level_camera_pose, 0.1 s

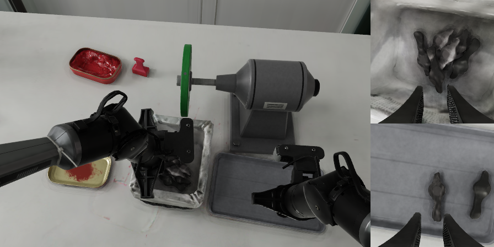R 199 660 230, -1 96 28, 100 2 -6, 21. L -56 640 314, 17 95 27, 3 27 -96, 23. Camera 724, 0 85 53, 100 0 0
R550665308499596528600502494021 L486660328517595527503527404023

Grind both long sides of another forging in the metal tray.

R552667304502597523600500494021 L486660328517595527503527404024
